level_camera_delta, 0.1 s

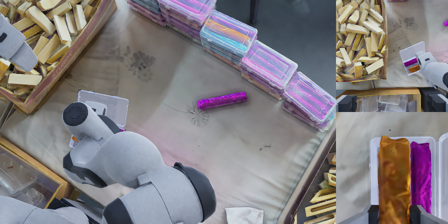R -234 1283 279, 3 100 -2, 21 2 98, 30. L -382 874 403, 0 100 1, 83 0 -56, 78. Camera 1355, 0 96 28, 100 0 0

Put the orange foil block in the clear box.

R491505506503498502496 L500500500
